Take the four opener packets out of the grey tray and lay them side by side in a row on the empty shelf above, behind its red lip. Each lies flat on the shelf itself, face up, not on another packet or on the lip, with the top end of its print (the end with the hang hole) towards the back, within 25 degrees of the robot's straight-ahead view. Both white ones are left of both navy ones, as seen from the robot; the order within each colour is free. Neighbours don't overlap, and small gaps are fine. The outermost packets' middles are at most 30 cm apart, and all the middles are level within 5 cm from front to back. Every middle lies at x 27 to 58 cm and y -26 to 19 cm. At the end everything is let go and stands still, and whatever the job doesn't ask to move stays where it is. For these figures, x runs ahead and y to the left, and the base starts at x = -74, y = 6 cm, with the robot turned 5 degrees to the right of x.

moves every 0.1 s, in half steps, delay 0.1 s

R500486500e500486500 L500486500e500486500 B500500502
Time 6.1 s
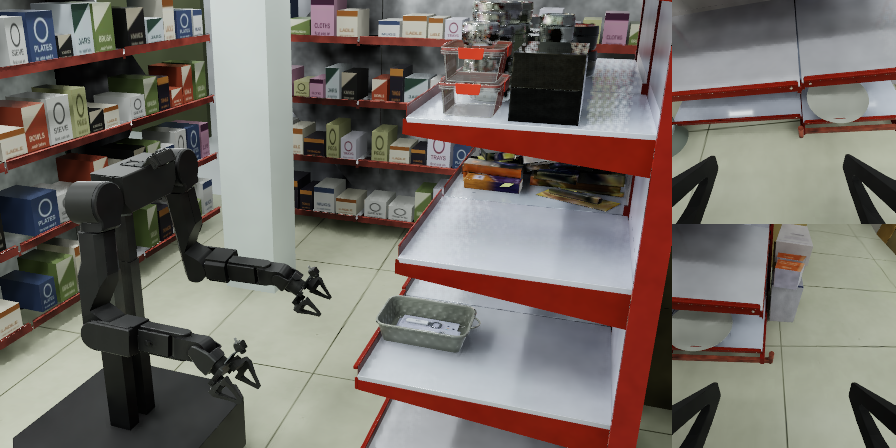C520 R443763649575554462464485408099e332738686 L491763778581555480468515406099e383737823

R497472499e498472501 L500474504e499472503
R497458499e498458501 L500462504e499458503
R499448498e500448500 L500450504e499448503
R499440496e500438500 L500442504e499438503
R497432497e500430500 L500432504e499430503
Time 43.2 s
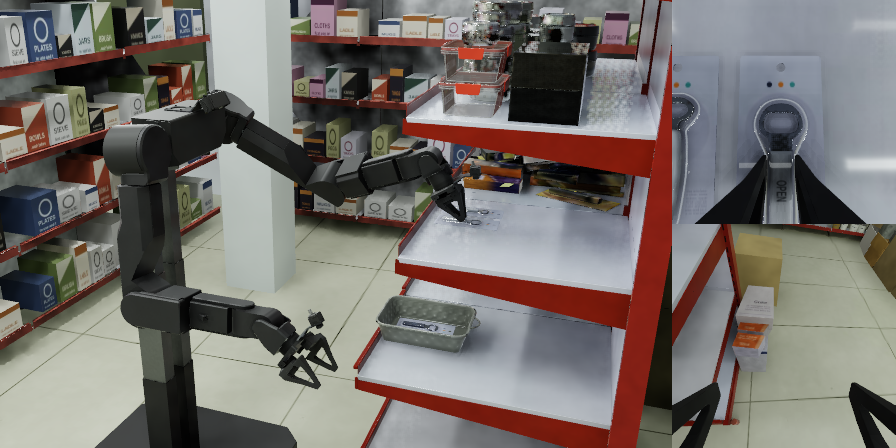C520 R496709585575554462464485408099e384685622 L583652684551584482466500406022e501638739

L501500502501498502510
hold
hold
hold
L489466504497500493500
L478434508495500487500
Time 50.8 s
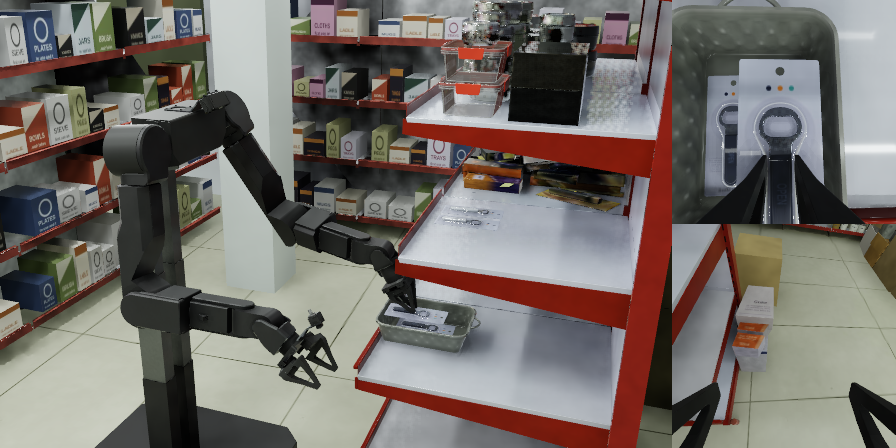C520 R496709584575554462464485408099e384685622 L553716680549585481466498406021e473670742

L500500506
hold
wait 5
L481474505496502489490
L459448509492506478490
L428422514485510465490
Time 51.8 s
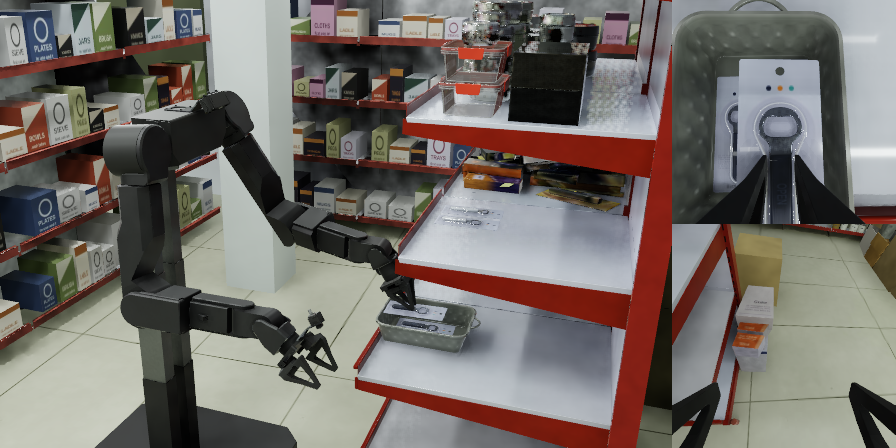C520 R496709584575554462464485408099e384685622 L551714682554582481466500406021e470672746

L418400514480512458490
L413376507478512457490
L419362507477512455490
L437346496477512462490
L449342500480508469490
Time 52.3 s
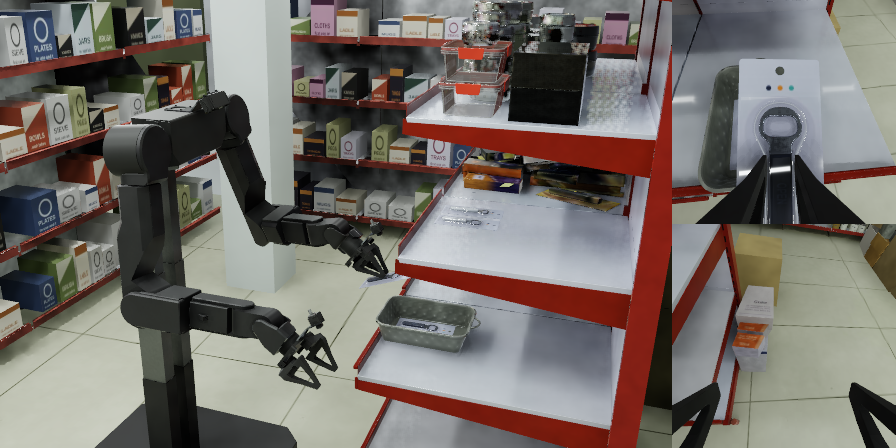C520 R496709584575554462464485408099e384685622 L532690686575556465458500409021e453678762

L478332491483506477490
L493328486487506481490
L535328474491502488490e583478443
L560332467496498495490e613462420
L589352452496494506490
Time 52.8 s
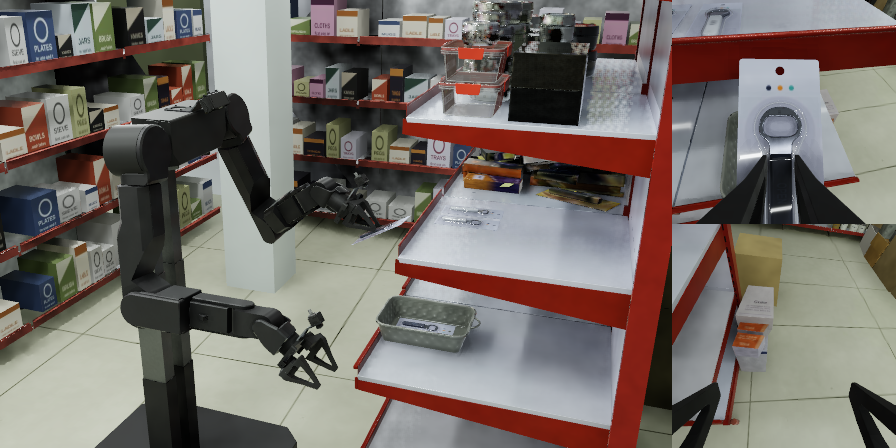C520 R496709585575554462464485408099e384685622 L529655685579546459454500411021e461674761

L604378440501496515490
L627420440508492527490
L636448437511490536490
L640490435514490544490
L642518439516488548490
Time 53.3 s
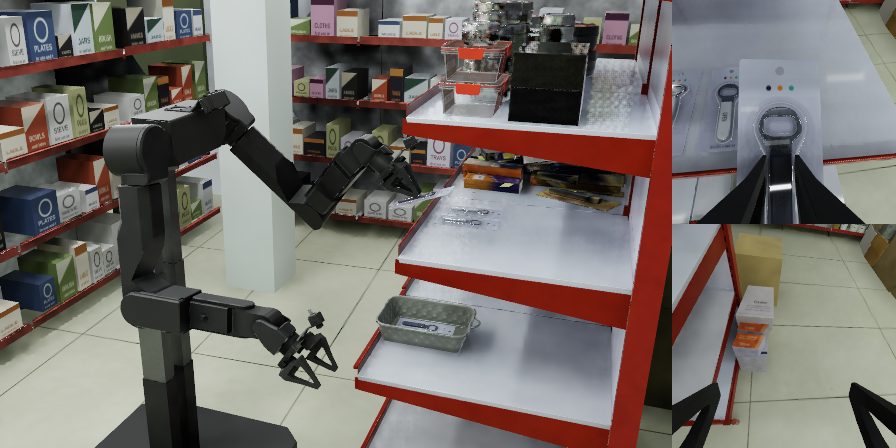C520 R496709585575554462464485408099e384685622 L555631672572562467459499409021e490654739

L617566452516488548490
L597598457513492546490
L553602472509496535490e519450459
L517594487505496526490e504484483
L500556496504500511490
